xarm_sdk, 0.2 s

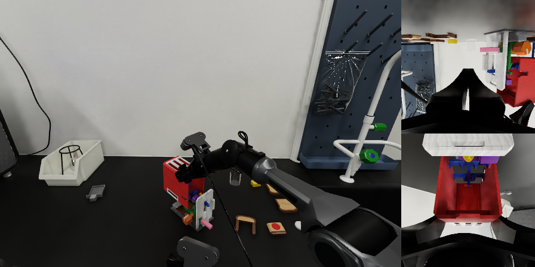R 526 25 177, 56 57 -59, -71 70 0, 74. L 325 -38 74, 90 -35 -27, 37 93 1, 0. Camera -1 -16 531, 92 0 -39, 0 -100 0
right.set_servo_cartesian([525.9, 24.7, 177.3, -179.7, 53.6, -134.1])
right.set_gripper_position(734)
left.set_servo_cartesian([324.9, -38.3, 73.5, 178.5, 74.6, 156.9])
left.set_gripper_position(0)

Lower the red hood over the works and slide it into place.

right.set_servo_cartesian([527.1, 25.8, 155.7, -180.4, 51.1, -134.3])
right.set_gripper_position(321)
left.set_servo_cartesian([324.9, -38.0, 73.7, 178.4, 74.6, 156.8])
